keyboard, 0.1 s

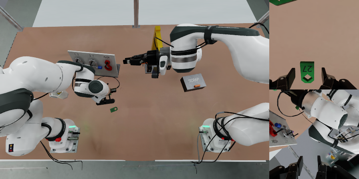R -50 557 376, -97 24 5, -20 -65 -73, 34. L -215 919 327, -4 97 25, -99 0 -14, 58. Camera 935, -1 93 36, 100 1 0

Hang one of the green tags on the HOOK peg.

-
